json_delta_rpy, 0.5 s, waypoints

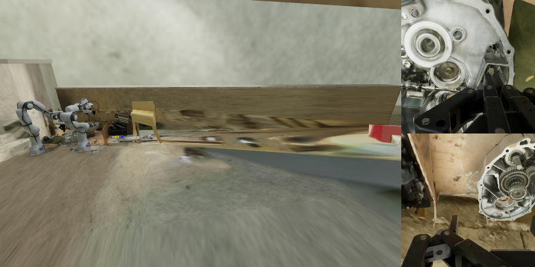R 352 -363 418, 51 -1 -86, 1 100 -1, 88. L 362 95 171, -1 4 -100, -6 100 4, 5. Camera -2819 -1555 1229, 92 -17 -36, -19 -98 0

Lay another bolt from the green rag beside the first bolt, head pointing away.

{"right": {"position": {"x": 0.0, "y": 0.0, "z": 0.1}}, "left": {"position": {"x": -159.1, "y": -138.5, "z": -11.4}, "rotation": {"roll": -3.8, "pitch": 1.7, "yaw": -4.3}, "grip": 0.00}}
